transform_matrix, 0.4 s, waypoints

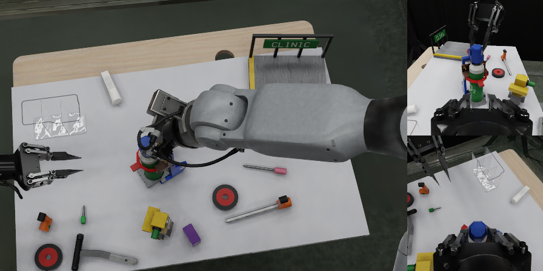R 500 90 198, 21 46 -86, 90 -43 0, 33. L 484 238 179, 8 -86 -50, -100 -9 0, 26. Camera 107 29 1270, 35 -5 -94, -14 -99 0
right matrix: 0.369 0.905 0.213 0.500 0.782 -0.426 0.455 0.090 0.502 -0.001 -0.865 0.198; gripper: 0.033
left matrix: 0.049 -0.996 0.076 0.484 -0.496 -0.091 -0.864 0.238 0.867 0.005 -0.498 0.179; gripper: 0.026

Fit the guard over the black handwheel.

right matrix: 0.568 0.754 0.330 0.497 0.654 -0.657 0.375 0.090 0.499 0.003 -0.866 0.198; gripper: 0.000
left matrix: 0.051 -0.996 0.076 0.484 -0.496 -0.091 -0.864 0.238 0.867 0.006 -0.498 0.179
